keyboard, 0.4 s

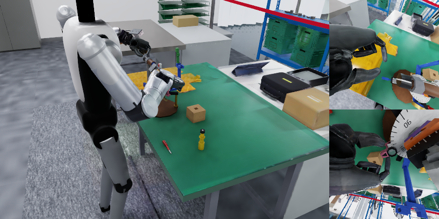R 24 622 1267, -9 94 32, 78 -13 61, 28, tips 70 132 66, 40 131 142, 26 99 68, 2 107 72, -20 113 68. L -117 520 1523, 31 70 -65, -95 18 -26, 22, tips 49 -126 85, 7 -126 145, -8 -97 68, -29 -99 69, -49 -97 67. Camera 768, 0 51 86, 100 0 0

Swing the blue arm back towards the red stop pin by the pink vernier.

R> r3 s4 i8 q5 j7 z4 L> z3
